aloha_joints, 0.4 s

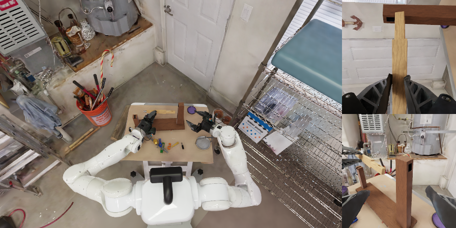R joints -91 -41 96 -118 43 36 32, 472 -161 268, 67 68 -30, 71 -70 -1, 85. L joints 49 -29 -26 -120 26 23 -1, 507 73 253, 86 -50 -10, -9 4 -99, 21. Camera -99 3 1283, 50 -3 -86, -3 -100 2
[0.856, -0.506, -0.457, -2.103, 0.451, 0.403, -0.014, 0.24, -1.586, -0.723, 1.683, -2.063, 0.750, 0.629, 0.565, 0.99]

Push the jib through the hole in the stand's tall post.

[0.886, -0.559, -0.477, -2.049, 0.501, 0.425, 0.069, 0.00, -1.586, -0.723, 1.683, -2.063, 0.750, 0.629, 0.565, 0.99]
